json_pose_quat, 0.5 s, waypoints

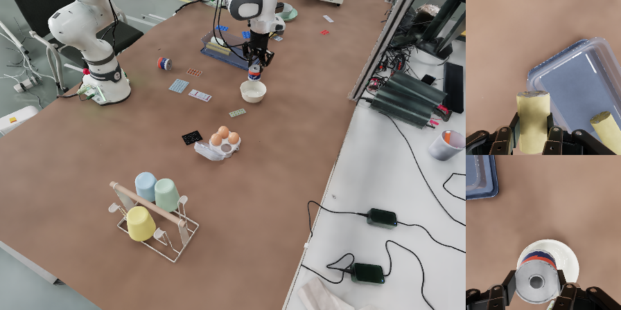R 543 -204 138, 1 2 -100, 99 -11 0, 53. L 428 77 128, -2 -1 -100, -53 -85 2, 33. Camera 884 -1138 848, -24 54 -81, 89 46 4
{"right": {"position": [0.543, -0.204, 0.138], "rotation": [0.005, -0.745, -0.667, -0.008], "gripper": 0.053}, "left": {"position": [0.428, 0.077, 0.128], "rotation": [0.006, 0.961, -0.276, -0.009], "gripper": 0.033}}

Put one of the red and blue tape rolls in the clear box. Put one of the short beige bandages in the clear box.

{"right": {"position": [0.504, -0.174, 0.157], "rotation": [0.002, -0.729, -0.685, 0.000], "gripper": 0.013}, "left": {"position": [0.357, 0.034, 0.129], "rotation": [0.000, 0.998, -0.055, -0.001], "gripper": 0.000}}
